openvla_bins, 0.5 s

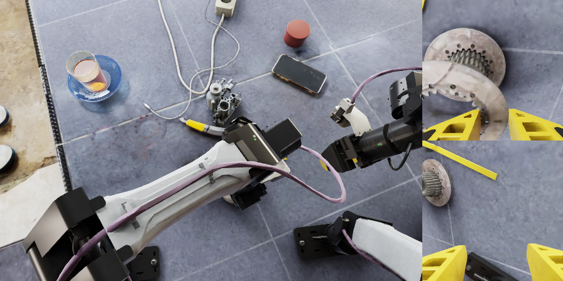R 265 40 599, -46 33 82, 82 -20 54, 49. L 66 111 606, 7 42 91, 48 78 -40, 22. Camera 694, 0 -30 -95

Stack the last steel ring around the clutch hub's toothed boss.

128 128 128 128 128 128 131 135 132 135 128 128 129 46
